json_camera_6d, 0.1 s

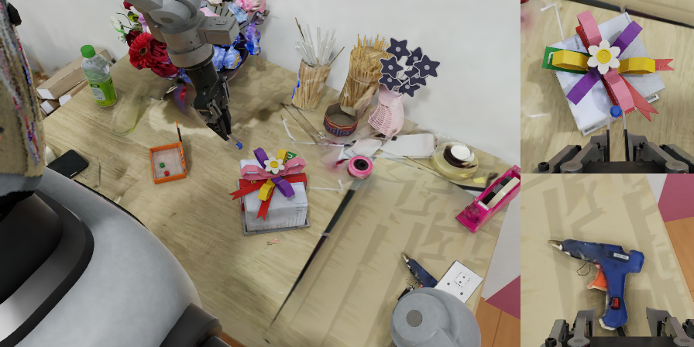R 305 249 740, 35 23 91, 72 56 -42, 46. L -68 -83 814, 24 66 71, -31 75 -59, 19. Camera 848, 0 -59 -81
{"right": {"position": [0.305, 0.249, 0.740], "rotation": [0.602, -0.798, -0.034, 0.717, 0.558, -0.418], "gripper": 0.046}, "left": {"position": [-0.068, -0.083, 0.814], "rotation": [0.920, 0.078, -0.384, -0.308, 0.747, -0.589], "gripper": 0.019}}

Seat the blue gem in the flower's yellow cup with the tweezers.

{"right": {"position": [0.305, 0.249, 0.740], "rotation": [0.601, -0.799, -0.034, 0.717, 0.557, -0.419], "gripper": 0.047}, "left": {"position": [-0.054, -0.082, 0.812], "rotation": [0.911, 0.097, -0.400, -0.332, 0.746, -0.577], "gripper": 0.016}}
